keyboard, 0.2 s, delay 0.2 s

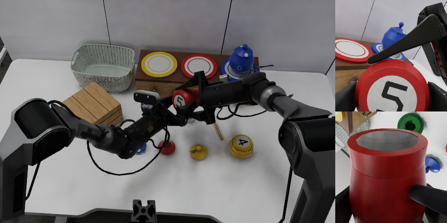R 48 721 590, -76 58 29, 23 66 -71, 70. L 41 719 585, 70 11 70, 68 -38 -62, 70. Camera 891, 0 79 61, 100 0 0

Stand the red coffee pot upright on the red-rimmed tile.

R> a1 r1 x41 L> a1 r1 w1 x42
